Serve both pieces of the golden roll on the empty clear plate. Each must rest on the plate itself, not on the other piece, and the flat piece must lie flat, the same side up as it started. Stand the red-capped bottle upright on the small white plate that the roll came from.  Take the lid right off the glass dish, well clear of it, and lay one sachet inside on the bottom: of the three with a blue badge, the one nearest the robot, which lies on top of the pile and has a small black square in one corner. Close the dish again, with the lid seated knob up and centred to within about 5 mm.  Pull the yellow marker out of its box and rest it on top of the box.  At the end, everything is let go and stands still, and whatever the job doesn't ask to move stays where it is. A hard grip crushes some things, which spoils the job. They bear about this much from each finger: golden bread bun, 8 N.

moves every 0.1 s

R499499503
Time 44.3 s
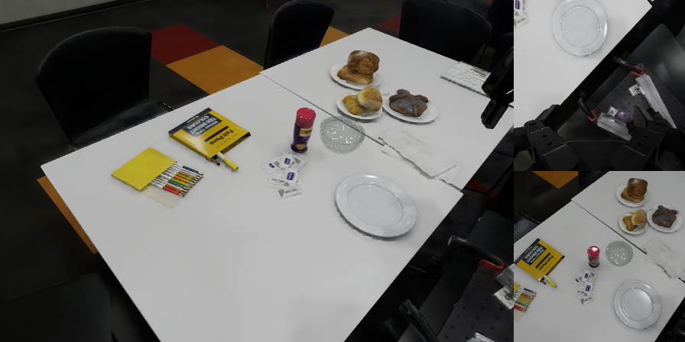C545 R597562341501600497600499495085

R498496514
R496493530
R493489550
R491487572500501500500
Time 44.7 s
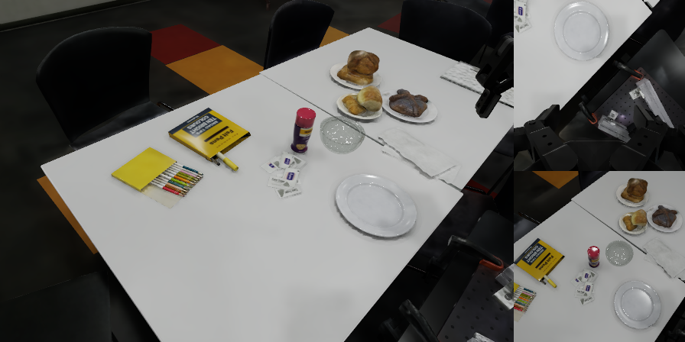C545 R596561347501600497600499495085

R490488594
R489492615501502500500
R489499633
R492503608
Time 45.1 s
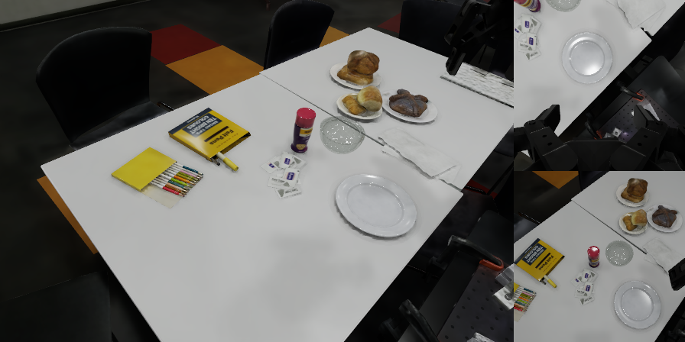C545 R593558372501600497600499493085

R494512619501502500500
R496524629
R498522604
R500535619500502500500
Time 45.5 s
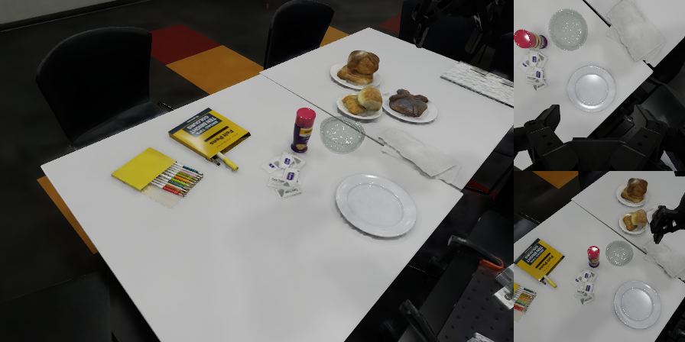C545 R591562400500600498600499492085

R502549629
R503543604
R506557616500502500500
R509571620
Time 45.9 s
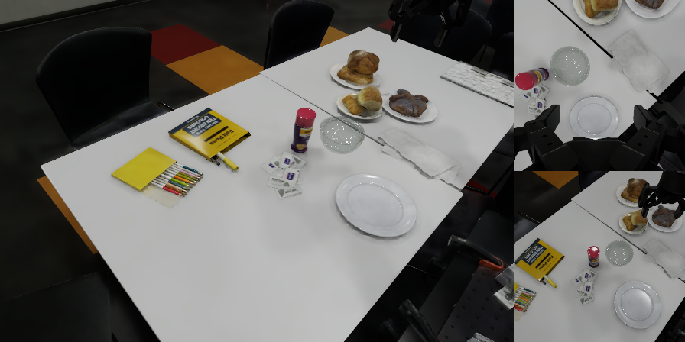C545 R592572428500600498600500491085

R508560596
R511574601501502500500
R514585600
R513570578
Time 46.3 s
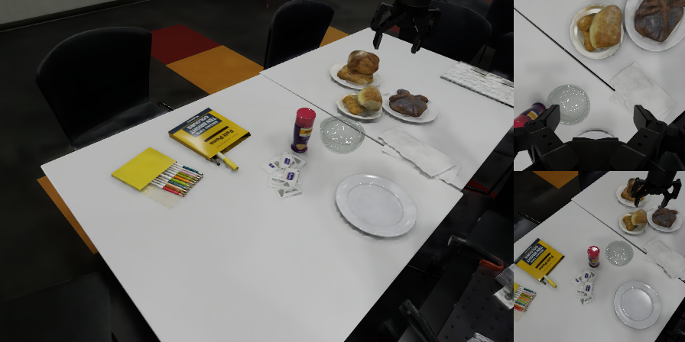C545 R594588453500600499599500489085

R515579579500502500500
R517584574
R518589572
R518587564500502500500
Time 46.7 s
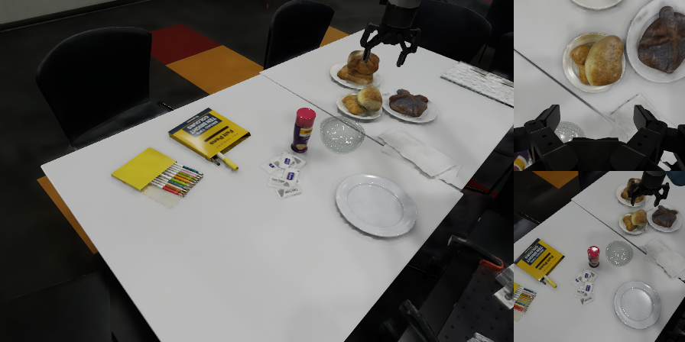C545 R597607471500600499599500488085

R517577553
R513560538
R509541523
R506525513
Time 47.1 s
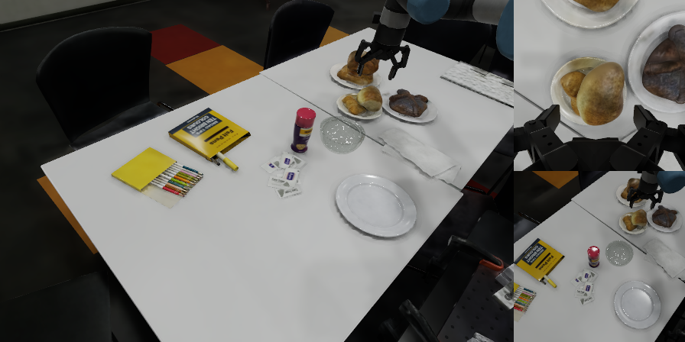C545 R600622482500600500599500487085

R504514506
R503508503
R502505501
R502504500
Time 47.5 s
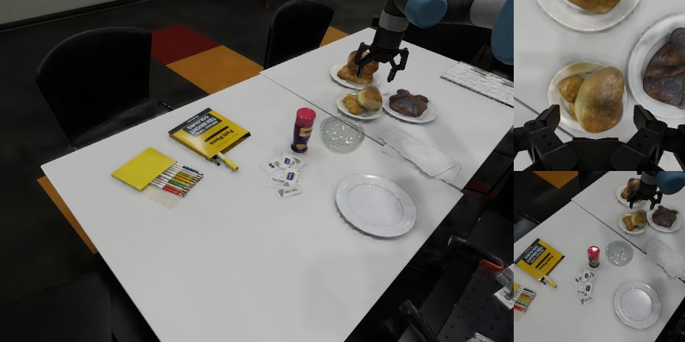C545 R601624483500600500599500487085

R501503500
R501503500
hold
hold
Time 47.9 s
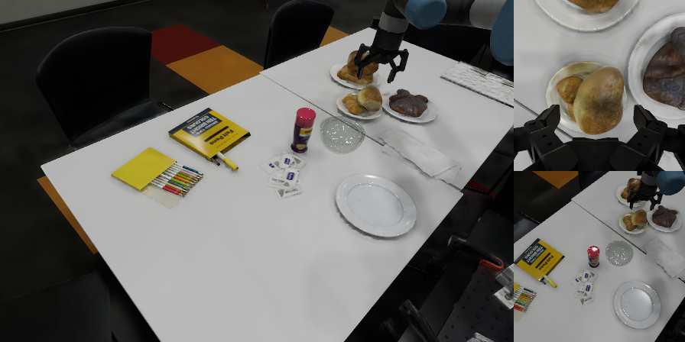C545 R601625483500600499599500487085

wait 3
R500504497
R500509494
R500511493
R500514492
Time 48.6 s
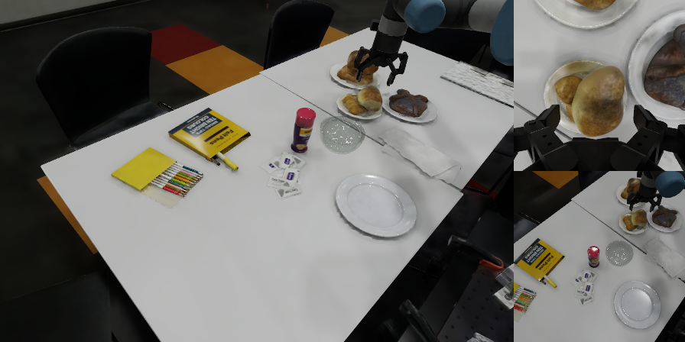C545 R601627482500600499599500487085

R500516492
R500512493
R500514495
R500515496
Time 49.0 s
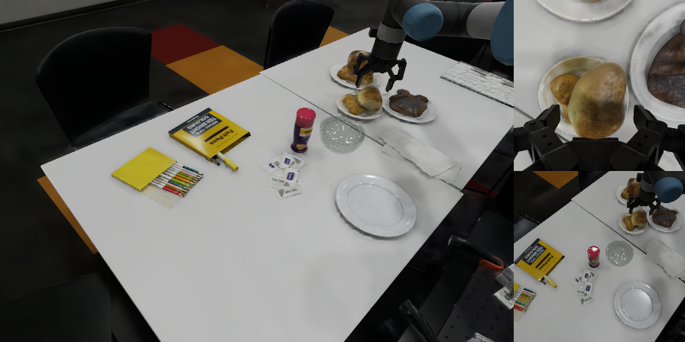C545 R601631480500600499599500487085

R500511497
R500515497
R500518498
R500519498
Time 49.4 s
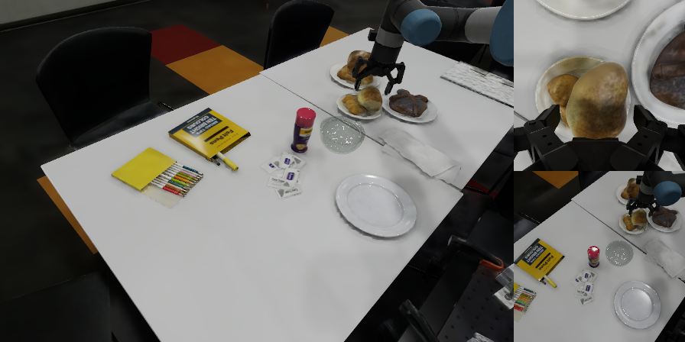C545 R601634480500600500599500487085

R500519498
R500518498
R500516498
R500514498
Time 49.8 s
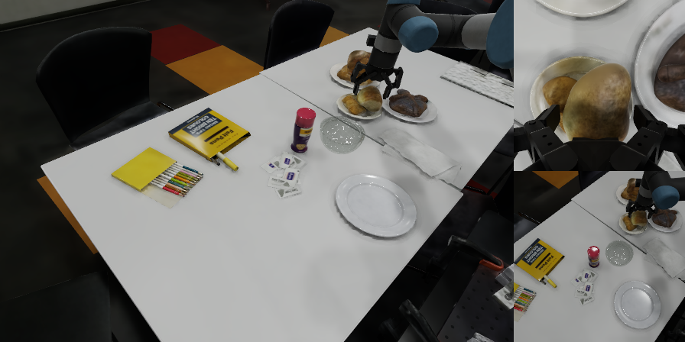C545 R601638480500600500599500487085

R500512498
R500509498
R500506498
R500504498
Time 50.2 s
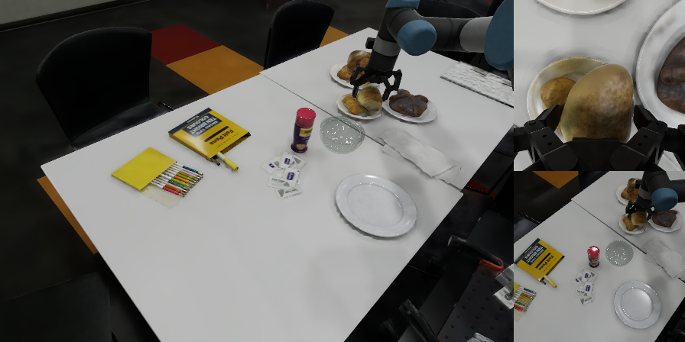C545 R601640480500600500599500487085

R500503498
R500503498
R500502498
R500501499500499500492
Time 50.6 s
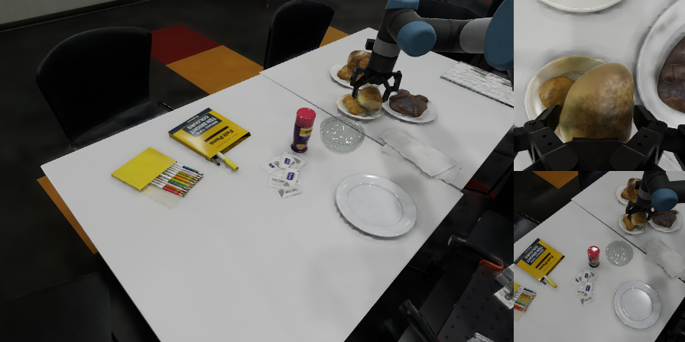C545 R601641480500600499599500487085

R500500499500499500492
R500499500500499500492
hold
hold
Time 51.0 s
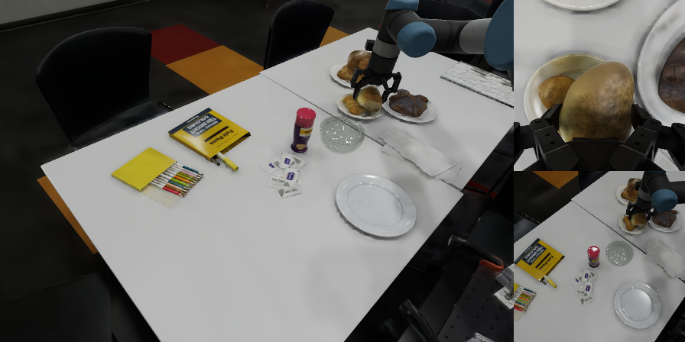C545 R601641480500600499599500488077

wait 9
R500496500
R500492500
R500471500
R500452500
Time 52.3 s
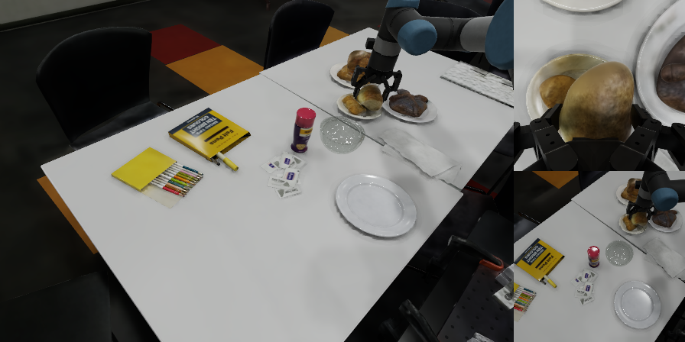C545 R601639480500600499599500488077

R500435500
R500423500
R500438500
R500456500
